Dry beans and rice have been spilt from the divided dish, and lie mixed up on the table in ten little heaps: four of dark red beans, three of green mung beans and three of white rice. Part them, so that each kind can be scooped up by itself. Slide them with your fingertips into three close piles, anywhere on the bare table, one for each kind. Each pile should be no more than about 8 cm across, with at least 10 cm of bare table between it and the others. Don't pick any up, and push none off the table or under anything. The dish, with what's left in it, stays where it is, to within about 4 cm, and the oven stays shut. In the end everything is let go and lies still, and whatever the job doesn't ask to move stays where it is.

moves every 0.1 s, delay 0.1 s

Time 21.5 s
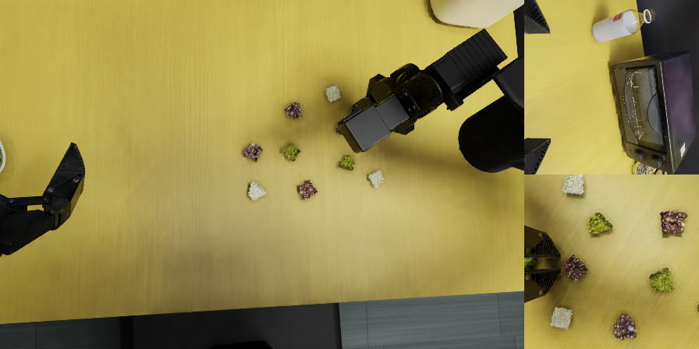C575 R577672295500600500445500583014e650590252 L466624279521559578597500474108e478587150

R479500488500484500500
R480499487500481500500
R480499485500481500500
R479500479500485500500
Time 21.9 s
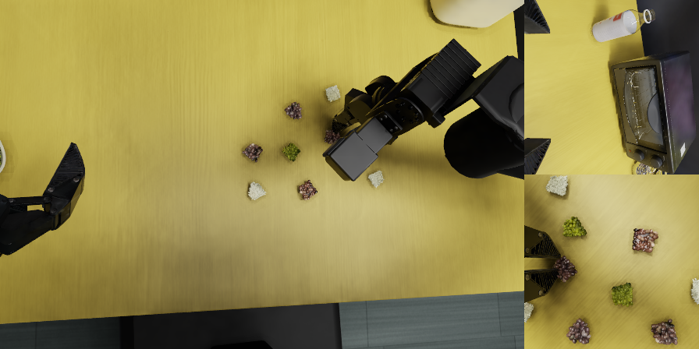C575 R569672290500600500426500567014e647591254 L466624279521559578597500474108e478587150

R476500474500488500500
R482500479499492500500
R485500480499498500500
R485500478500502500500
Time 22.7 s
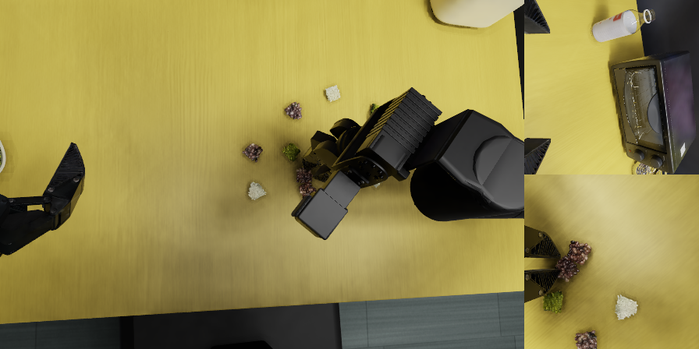C575 R558671275500600500423500563014e641595256 L466624279521559578597500474108e478587150

R497486502500505500500
R492484502500510500500
R481489501500508501500e480501514
R477496500500504501500e478499517
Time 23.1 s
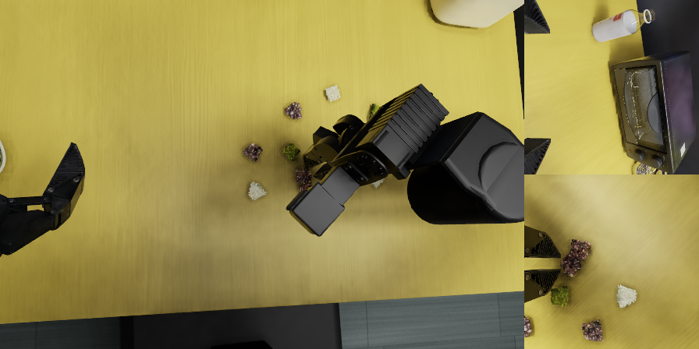C575 R555666276500600499429500571014e637595258 L466624279521559578597500474108e478587150

R480499502
R489500501
R492500500500502499500
R492501500e488495512
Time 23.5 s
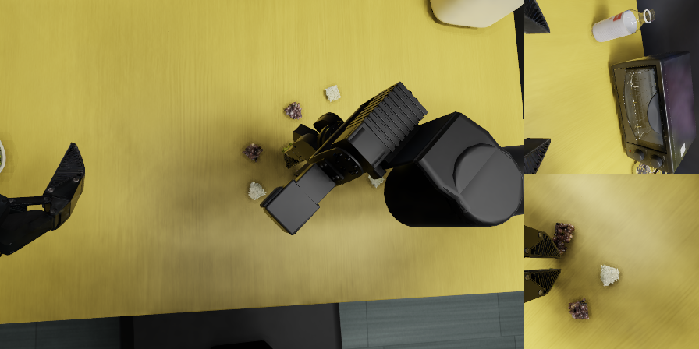C575 R549666276500600500431500572014e631595262 L466624279521559578597500474108e478587150

R489500500e488493514
R493499502501501500500
R493500501
R493501500
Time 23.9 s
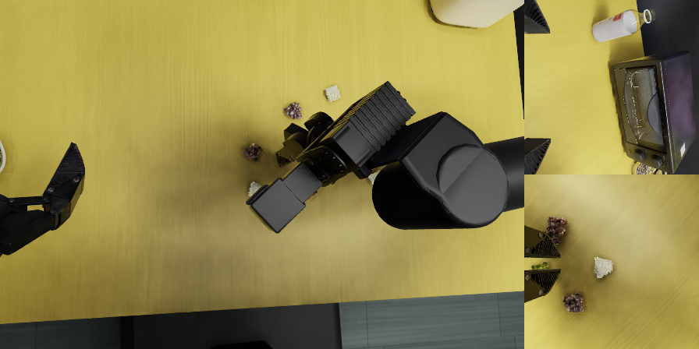C575 R546666276500600500432500573014e627594266 L466624279521559578597500474108e478587150

R493501500e490493511
R495500500499501500500e492490512
R498499503
hold
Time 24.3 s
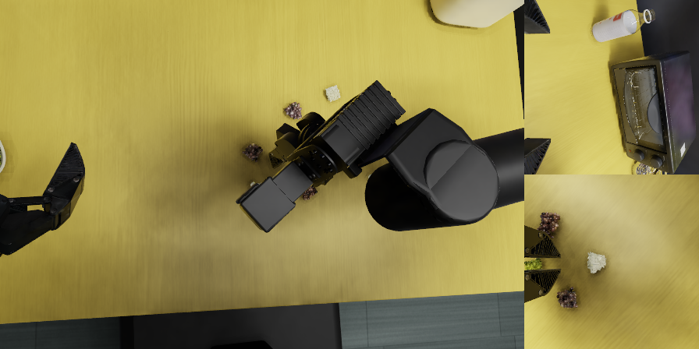C575 R544666276500600499432500574014e625592268 L466624279521559578597500474108e478587150

hold
hold
R500509498
R499517498
R502516497
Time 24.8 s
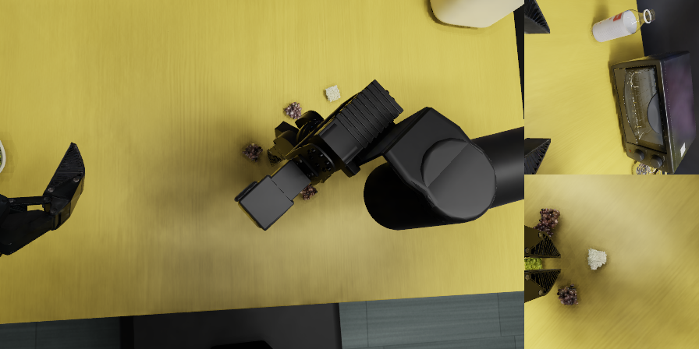C575 R543669276499600500433499574014e625593268 L466624279521559578597500474108e478587150

R503510499500501499500
R509505507500504499500e504496502
R515503513500506500500e510494501
R519500518501512500500
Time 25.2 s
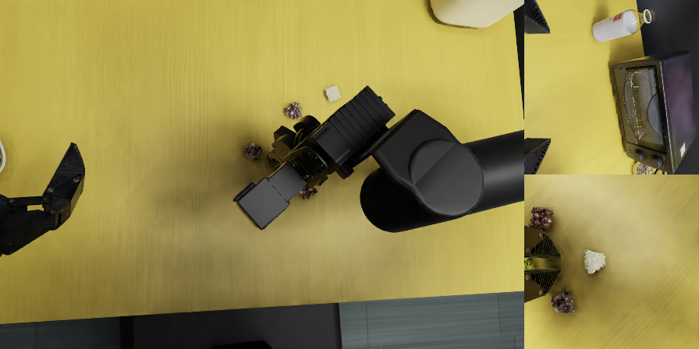C575 R546672278500600500435500576014e625594266 L466624279521559578597500474108e478587150

R518499516500517500500
R518499514500518500500
R521499514500518500500
R528500514500517500500
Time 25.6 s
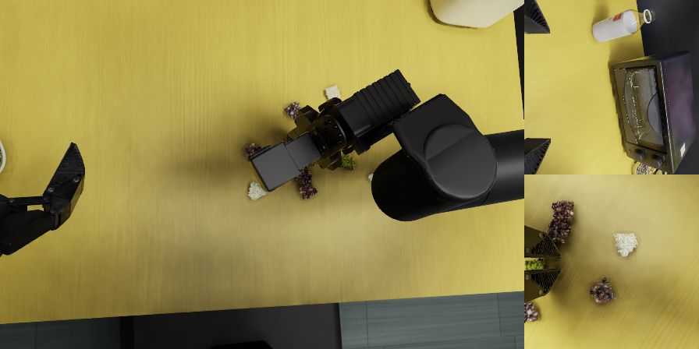C575 R554672285500600500456500590014e630593265 L466624279521559578597500474108e478587150

R532500514499515500500
R522500508499509500500
R523499508500504501500
R528499508
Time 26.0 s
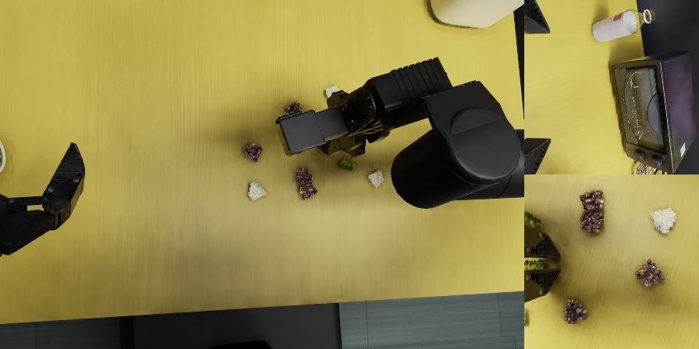C575 R563672289500600500468500595014e636593262 L466624279521559578597500474108e478587150

R527500508
R522499506500497500500
R523499506500493500500
R524499508501494500500
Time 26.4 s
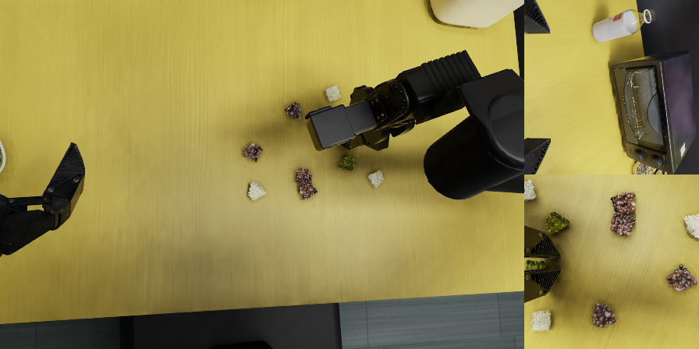C575 R572672291500600499465501594014e644590259 L466624279521559578597500474108e478587150

R516499506501495500500
R505494502500497500500
R498490500
R495485496500495500500
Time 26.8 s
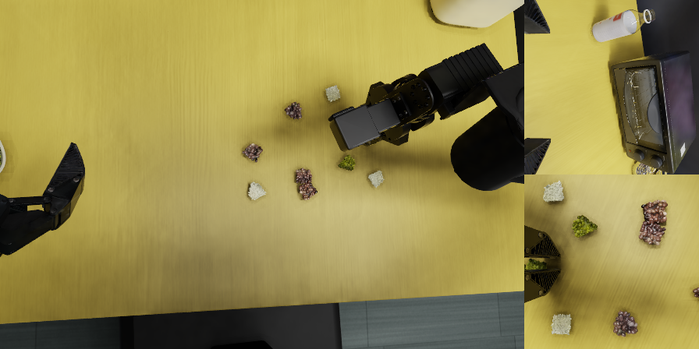C575 R578671293500600499460501592014e649587257 L466624279521559578597500474108e478587150

R494483492500490500500
R491489481500487500500e505498497
R487496473501487500500e502503496
R485501467499489501500
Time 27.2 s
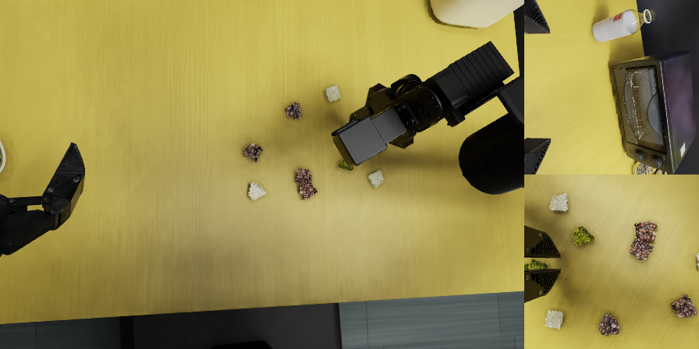C575 R575666289500600501448499585014e650585258 L466624279521559578597500474108e478587150

R491502477499493500500
R493500483499494500500
R492500483499493500500
R492500484500494500500
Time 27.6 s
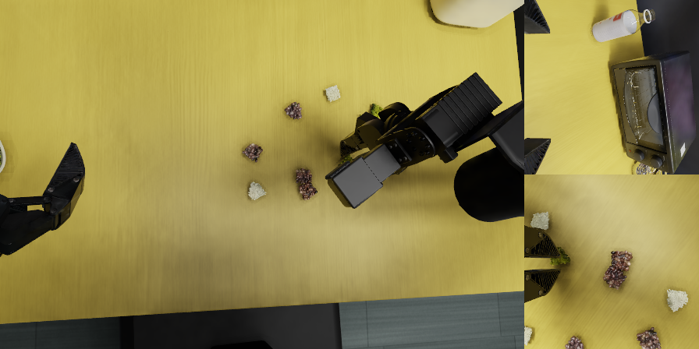C575 R571666279500600500438500578014e650587257 L466624279521559578597500474108e478587150

R493500487500495500500
R495500488500496500500
R496499491500497500500
R496499492499497500500
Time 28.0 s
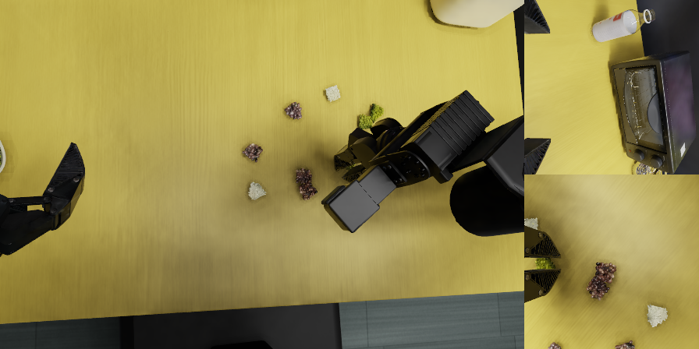C575 R569666275501600500434500575014e649587257 L466624279521559578597500474108e478587150

R496499493500497501500
R496500493
R497500492500497500500e498496506
R499500495e498495506
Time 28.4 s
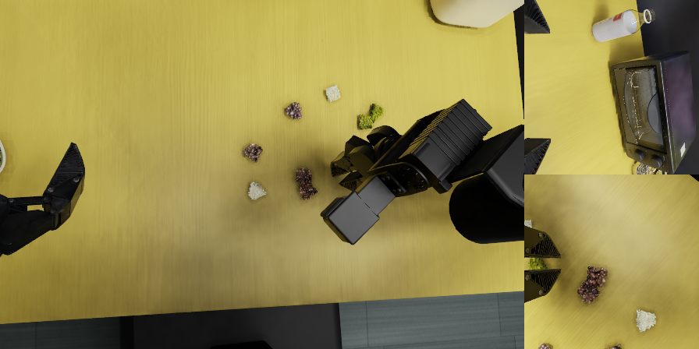C575 R568666272500600500431500573014e649587257 L466624279521559578597500474108e478587150

hold
hold
hold
hold
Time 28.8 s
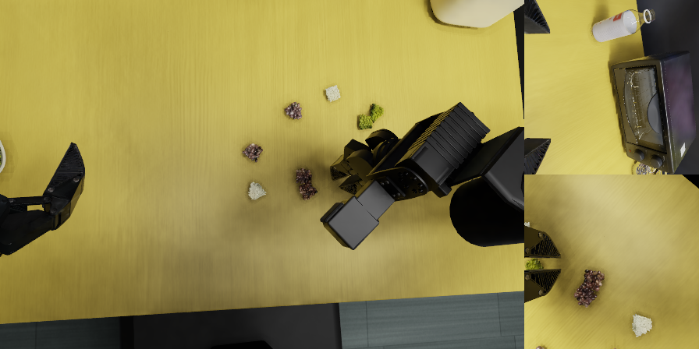C575 R568666272500600500430500572014e648587258 L466624279521559578597500474108e478587150

R499508499
R499517499
R502517499
R504511500
R509505507
